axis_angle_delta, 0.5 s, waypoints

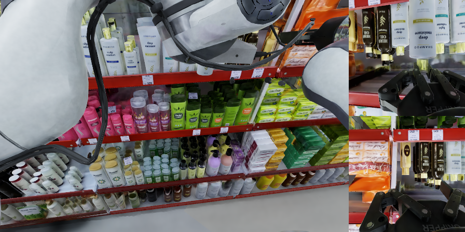R 428 -443 808, 94 -4 -34, 5 100 0, 88. L 501 -224 845, 94 -15 -32, 17 98 3, 21. Camera -47 -44 982, 74 -9 -67, -12 -99 0

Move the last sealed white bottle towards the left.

right position: 0.2 0.0 0.2; rotation: 0.07 -0.80 0.59 0.4; gripper: 8.8
left position: 1.2 0.1 0.5; rotation: -0.79 0.52 0.32 1.9; gripper: 0.0
